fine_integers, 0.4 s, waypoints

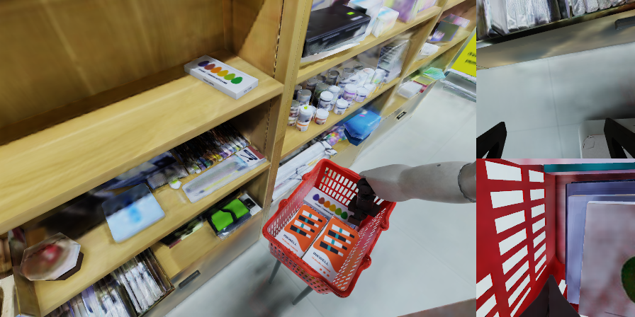R 253 -647 -540, -30 0 -95, 93 24 -29, 0. L 314 281 -548, 49 7 -87, -7 -99 -12, 83. Base. Head -34 50. Camera 182 17 373, 53 -36 -77, -56 -83 0
25349,-64694,-54018,-17819,-22731,2705,0,31427,28096,-54780,-29429,1516,-7633,8274,0,0,0,-5925,8769

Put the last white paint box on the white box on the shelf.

25892,-64253,-56135,-17802,-22929,2467,0,31438,28102,-54799,-29434,1512,-7615,8261,-1,1,-7,-5925,8775
